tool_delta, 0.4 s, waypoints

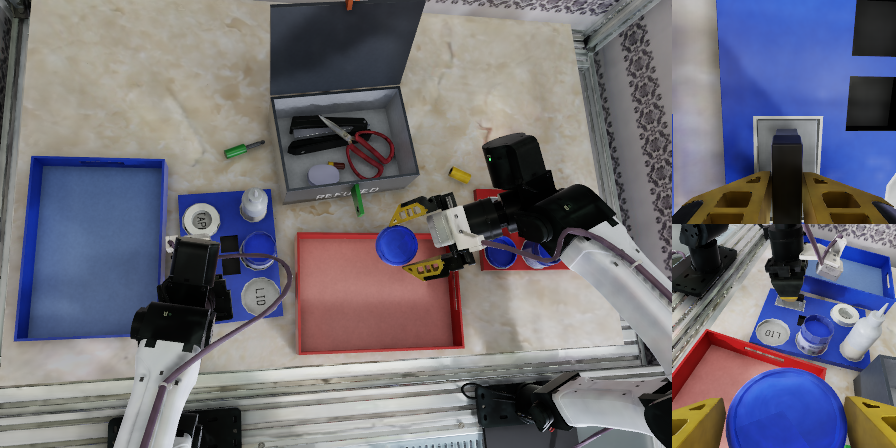R 222 658 122, -86 45 -24, -32 -12 94, 59. L -64 826 63, 4 97 25, 99 -8 14, 13. Camera 860, 18 96 22, 98 -19 0

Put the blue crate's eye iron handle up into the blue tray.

R500500500500500500460 L507482503508500502487
